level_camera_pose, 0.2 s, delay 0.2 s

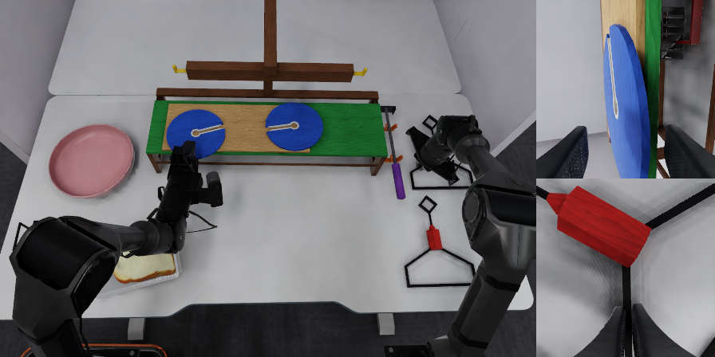R 411 831 463, 11 98 18, 53 10 -84, 5. L -159 727 427, 9 26 96, -2 97 -26, 47. Camera 849, 2 89 45, 100 -2 0
R603708366511598518553510416005 L460682357509526596498597474047

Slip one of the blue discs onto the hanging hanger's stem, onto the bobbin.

R603708366511598518553510416000 L460683356509528596497596473047
